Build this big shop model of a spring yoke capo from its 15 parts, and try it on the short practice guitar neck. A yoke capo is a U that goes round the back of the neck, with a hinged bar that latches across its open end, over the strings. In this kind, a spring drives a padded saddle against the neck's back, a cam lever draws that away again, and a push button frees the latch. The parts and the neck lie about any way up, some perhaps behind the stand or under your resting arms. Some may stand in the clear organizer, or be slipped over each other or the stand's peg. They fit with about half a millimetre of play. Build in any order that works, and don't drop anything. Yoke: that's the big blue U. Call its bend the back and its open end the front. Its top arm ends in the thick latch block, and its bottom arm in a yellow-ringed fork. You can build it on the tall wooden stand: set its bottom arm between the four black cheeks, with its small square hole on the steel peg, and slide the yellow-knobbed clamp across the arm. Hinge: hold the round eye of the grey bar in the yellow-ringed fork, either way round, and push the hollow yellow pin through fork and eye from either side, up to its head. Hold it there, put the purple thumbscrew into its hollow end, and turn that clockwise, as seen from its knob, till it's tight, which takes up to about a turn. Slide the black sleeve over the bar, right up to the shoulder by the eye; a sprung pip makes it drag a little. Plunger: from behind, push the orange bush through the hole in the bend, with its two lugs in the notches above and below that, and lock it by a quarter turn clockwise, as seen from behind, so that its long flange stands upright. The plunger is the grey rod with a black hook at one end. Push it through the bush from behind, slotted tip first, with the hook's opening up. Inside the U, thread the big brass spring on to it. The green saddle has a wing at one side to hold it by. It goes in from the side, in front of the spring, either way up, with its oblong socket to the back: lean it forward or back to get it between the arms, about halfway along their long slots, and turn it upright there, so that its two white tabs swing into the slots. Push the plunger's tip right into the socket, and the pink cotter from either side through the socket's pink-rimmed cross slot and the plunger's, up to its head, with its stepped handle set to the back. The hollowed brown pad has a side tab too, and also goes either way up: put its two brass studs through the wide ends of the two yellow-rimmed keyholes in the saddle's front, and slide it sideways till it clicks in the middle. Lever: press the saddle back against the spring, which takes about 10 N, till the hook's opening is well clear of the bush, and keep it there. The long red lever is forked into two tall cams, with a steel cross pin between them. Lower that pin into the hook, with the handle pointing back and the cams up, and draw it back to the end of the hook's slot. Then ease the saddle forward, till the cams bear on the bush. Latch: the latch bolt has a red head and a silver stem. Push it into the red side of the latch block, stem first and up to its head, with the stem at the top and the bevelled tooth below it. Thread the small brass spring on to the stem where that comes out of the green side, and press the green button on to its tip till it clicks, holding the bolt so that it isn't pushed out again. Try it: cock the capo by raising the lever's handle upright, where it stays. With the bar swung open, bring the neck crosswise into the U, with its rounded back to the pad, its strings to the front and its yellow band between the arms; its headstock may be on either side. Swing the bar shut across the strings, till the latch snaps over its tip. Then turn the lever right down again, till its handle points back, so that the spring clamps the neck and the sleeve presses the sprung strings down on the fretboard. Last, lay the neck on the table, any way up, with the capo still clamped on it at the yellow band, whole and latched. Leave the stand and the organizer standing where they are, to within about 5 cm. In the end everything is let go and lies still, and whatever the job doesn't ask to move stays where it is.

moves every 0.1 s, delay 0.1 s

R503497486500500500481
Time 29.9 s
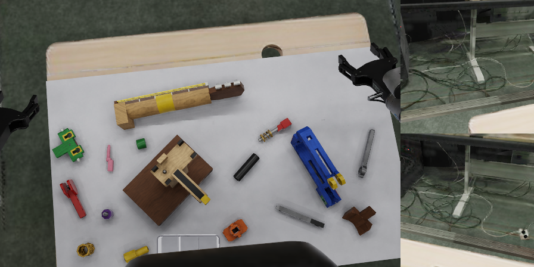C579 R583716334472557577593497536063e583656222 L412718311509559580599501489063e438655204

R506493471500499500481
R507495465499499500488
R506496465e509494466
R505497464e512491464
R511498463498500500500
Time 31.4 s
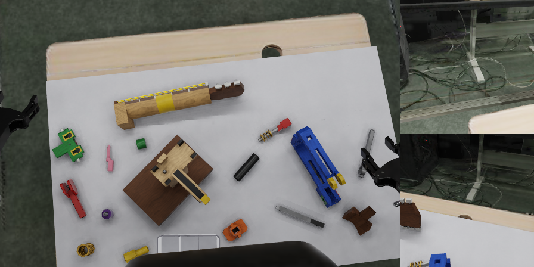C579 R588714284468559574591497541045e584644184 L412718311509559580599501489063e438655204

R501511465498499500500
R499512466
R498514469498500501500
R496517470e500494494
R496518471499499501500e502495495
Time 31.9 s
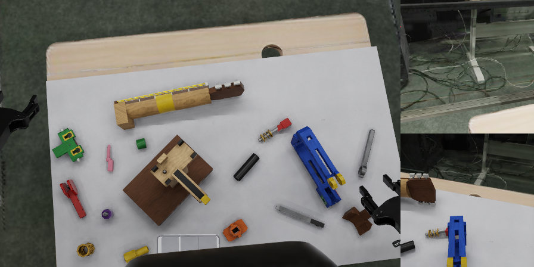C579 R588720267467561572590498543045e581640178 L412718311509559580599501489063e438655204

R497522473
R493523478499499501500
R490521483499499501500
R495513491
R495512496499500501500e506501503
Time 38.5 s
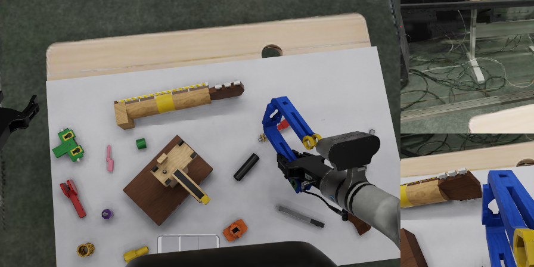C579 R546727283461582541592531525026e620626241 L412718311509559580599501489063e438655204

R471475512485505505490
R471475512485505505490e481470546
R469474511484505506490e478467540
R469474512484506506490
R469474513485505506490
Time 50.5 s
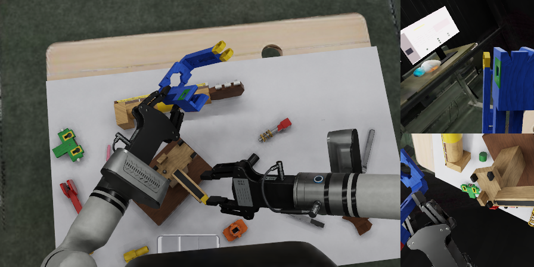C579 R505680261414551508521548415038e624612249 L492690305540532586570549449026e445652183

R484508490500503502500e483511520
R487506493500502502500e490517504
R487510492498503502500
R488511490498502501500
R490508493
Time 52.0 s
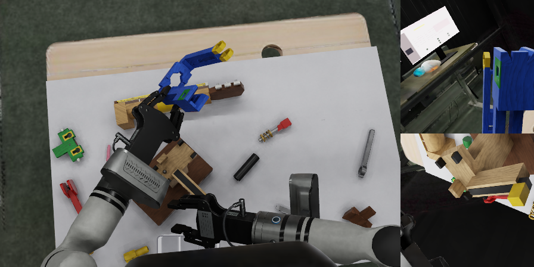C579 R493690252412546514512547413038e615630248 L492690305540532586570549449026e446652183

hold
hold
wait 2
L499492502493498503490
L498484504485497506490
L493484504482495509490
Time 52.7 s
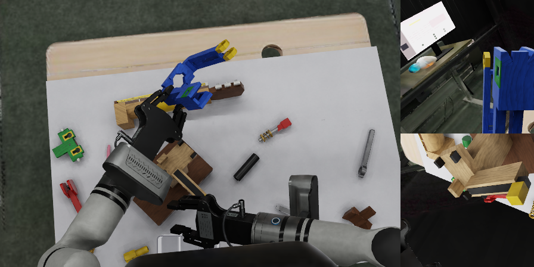C579 R493690251412546514511547413038e615630247 L493688305539539583571545445026e450653185

L491487502482496512490
L494485501484497512490e479511569
L499486498485498510490e479502582
L502488495484499509490
L499488496485500511490e513486577
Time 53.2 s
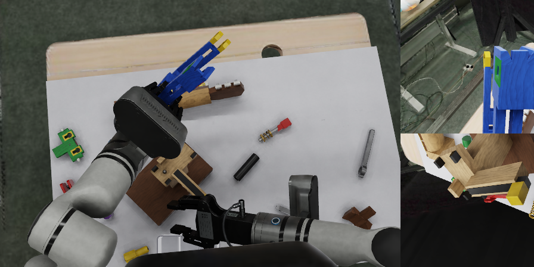C579 R493690251412546514511547413038e615630247 L490682304525570567569535437026e445655214

L505491492484498507490
L504491491484498508490
L504493488483498508490e519470552
L504494488483498508490e516469544
L501496487483498508490
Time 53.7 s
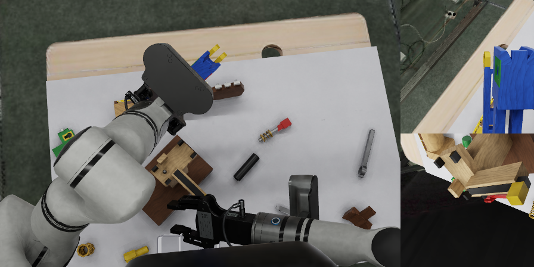C579 R493690251412546514511547413038e615630247 L490679298510590542569524431026e454644245

L501497486484498507490
L501499484483497507490
L499500484483498508490
L500502482483498508490
L501503480483497508490
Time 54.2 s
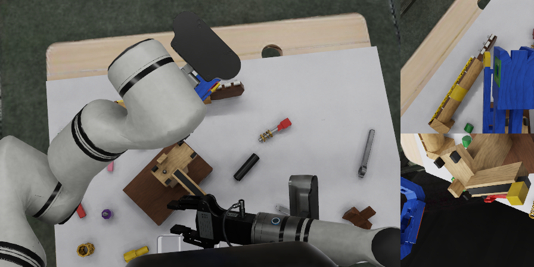C579 R493690251412546514511547413038e615630247 L491680290495599511570511429026e459629260

L501504480485497507490
L501505483489498505490e505484508
L502506485491499504490e502486507
L500503492494499503490
L501504495496499501490
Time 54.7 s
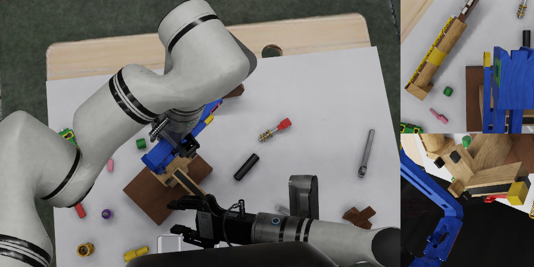C579 R493690251412546514511547413038e615630247 L491683281485598488572503431026e463621264

L500506495497499501490
L501506495e496493504
L501505495498500501490e494491505
L499504497
L499504497498500501490
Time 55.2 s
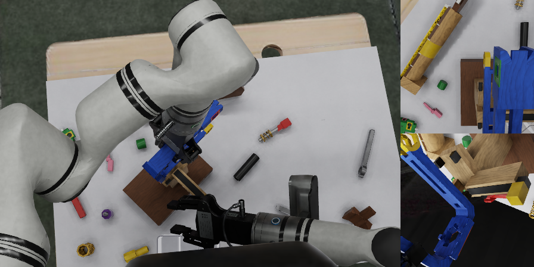C579 R493690251412546514511547413038e615630247 L491686278483597484573501431026e463618265

L500505496497499501490
L501503497e497491504
L501501498e495491504
hold
hold
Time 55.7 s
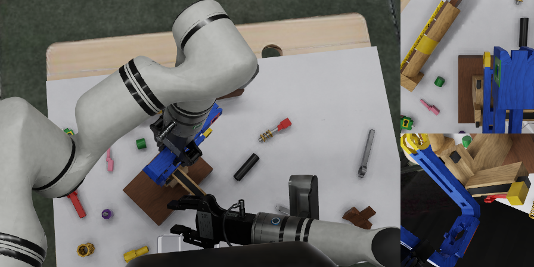C579 R493690252412546514511547413038e615630247 L491687277482596481573500432026e463616266

hold
L500497501
L500495502500500501490
L500496501
Le499493503
Le498494502
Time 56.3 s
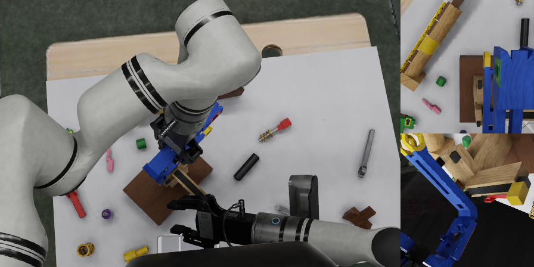C579 R493690252412546514511547413038e615630247 L491686278481596481573501432026e463615266

hold
hold
hold
L500502500
L500504500
L500504500
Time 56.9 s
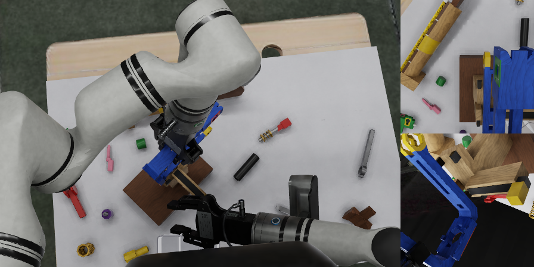C579 R493690252412546514511547413038e615630247 L491686278481596481573501432026e463614267

L500504499e498493503
L500504499e497491503
L500502501
L500502501
L500502500
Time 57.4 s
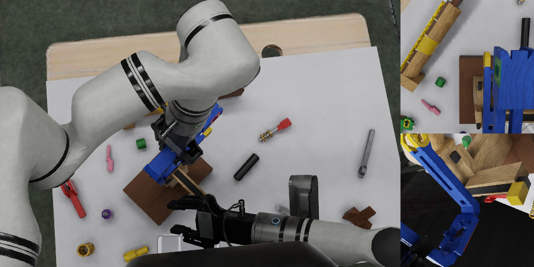C579 R493690252412546514511547413038e615630247 L491688278481596481573501432026e462612268

hold
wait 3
L500503499
L500505500
L500505500
L500503500
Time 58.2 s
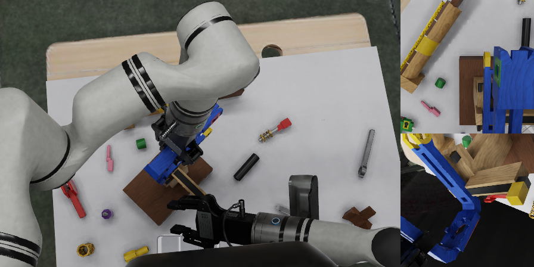C579 R493690252412546514511547413038e615630247 L492689278481596481573501432026e462613268

L500503500e500494502
L500503500e499493502
L500503501
L500504501
L501504501
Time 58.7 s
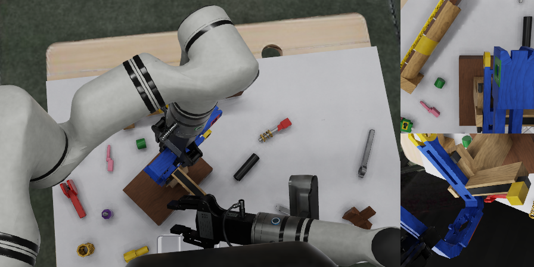C579 R493690252412546514511547413038e615630247 L491691278481596481573501432026e462612268

L501503501
L501503502
L501503502
L501502501
L501502501
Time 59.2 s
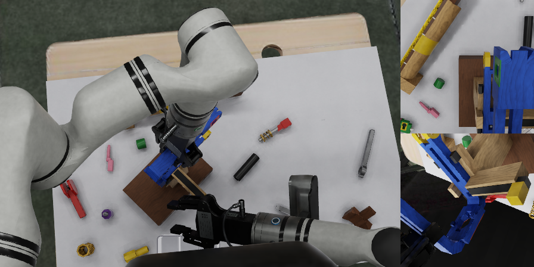C579 R493690252412546514511547413038e615630247 L491692277481596480573501432026e462612268

L501503501e500495501
L501503501e500495501
L500500500
hold
hold
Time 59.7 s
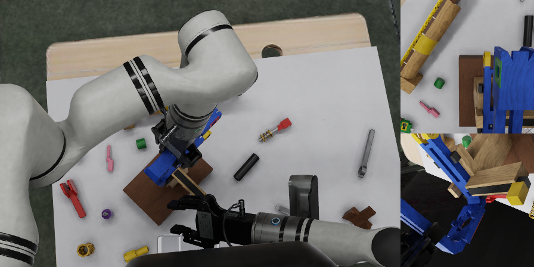C579 R493690252412546514511547413038e615630247 L491692277481596481573501432026e461611268

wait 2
L501501501
L501502501
L501502501
L501502501
L501502501
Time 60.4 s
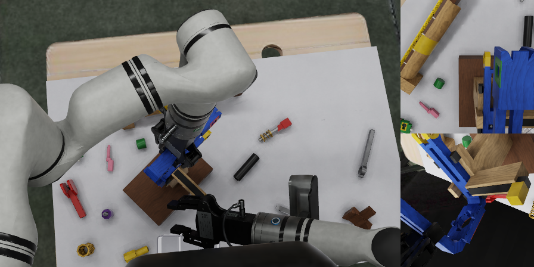C579 R493690252412546514511547413038e615629248 L491693277481596481573501432026e461611268

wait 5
R514500507498501496500
R528500513496503493500
R534501518497504492500e516468507
R534501517496504492500
R533499517495504493500
R533499517496503493500
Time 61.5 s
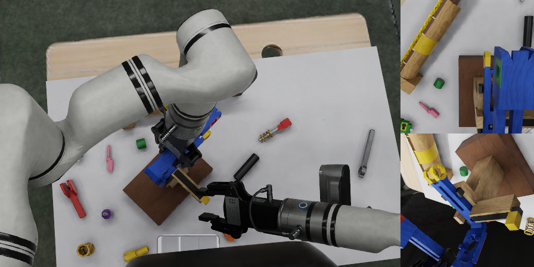C579 R506689258419556515511539409038e620616252 L491693277481596480573501432026e461611268

R533500516496503492500
R533499516496504492500
R533499516496504492500
R533499516496503492500
R533498517496503493500
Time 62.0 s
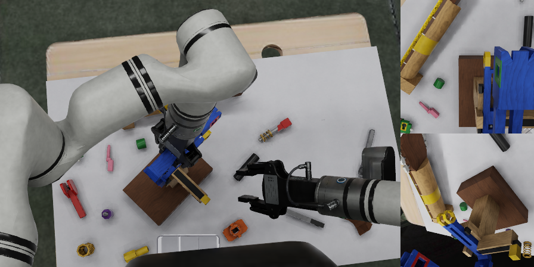C579 R523689265428568514509530405038e624598254 L491693277481596480573501432026e461611268

R533498518497504493500
R534499517497504492500
R533499516496503492500
R530499516496503493500
R519498510498502496500
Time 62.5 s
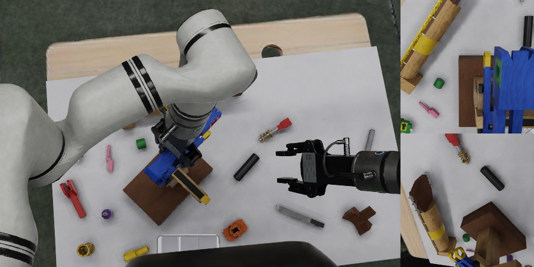C579 R539689273438578513506521402038e623583253 L491693277481596480573501432026e461611268

R515499507498502496500
R516499507498502496500
R515498510499501497500
R512499507498501497500
R510499505
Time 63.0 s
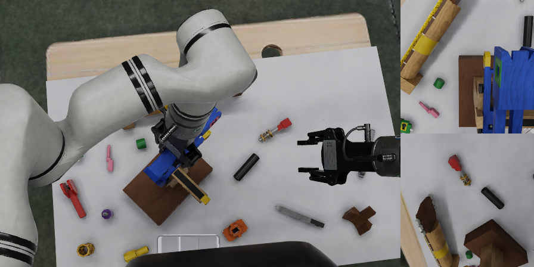C579 R547688277444582511505517402038e622577253 L491693277481596480573501432026e461611268

R508499504500501498500e505501493
R507500504e505503492
R507501502501498498500
R507500502
R506499503499501499500
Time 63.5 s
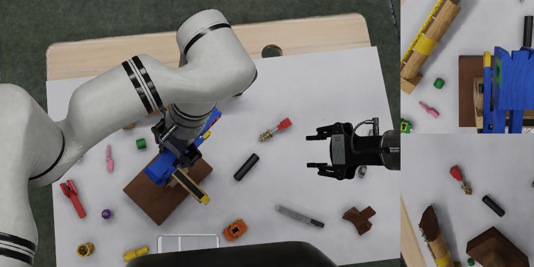C579 R551688279446584511504515401038e623576252 L491693277481596480573501432026e461611268

R505500503
R503500502
Re503503496
hold
hold
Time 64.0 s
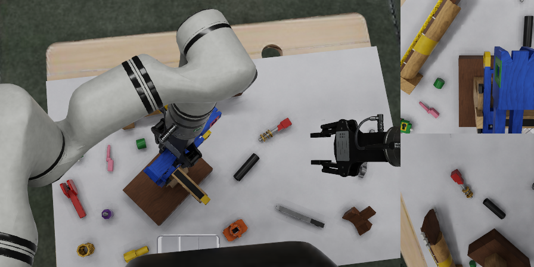C579 R552688280447584511503514401038e623576251 L491693277481596480573501432026e461611268

hold
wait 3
L501501501500500500514
L501501501500500500514
L501501500500500500511
hold
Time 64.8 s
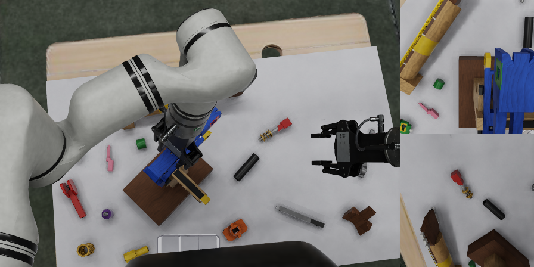C579 R553688280447584511503515401038e623576250 L491693278481596480573500432037e461611268

hold
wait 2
L502489503
L504478505
L506476506500497500500
L505479504500494500500
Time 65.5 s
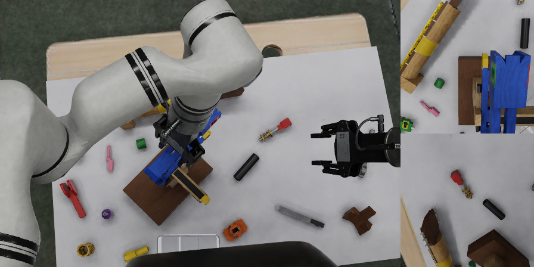C579 R553688280447584511503515401038e623576250 L493688278481596480574500432038e463608269

L505486502501488500500
L505492500501484500500
L505496497500483500500
L505497496500482500500
L505498495500481499500
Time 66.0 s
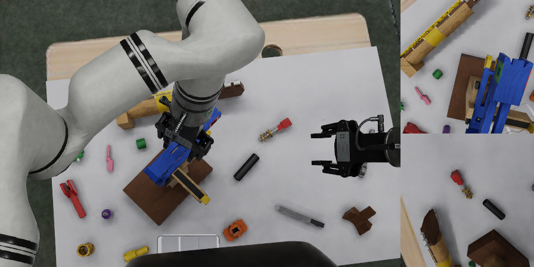C579 R553688280447584511503515401038e623576250 L495683278486596477589502454038e463606269

L505499495500482499500
L505500494500482499500
L506500494500482499500
L506501493500482499500e488501500
L506501493500482499500e487502500
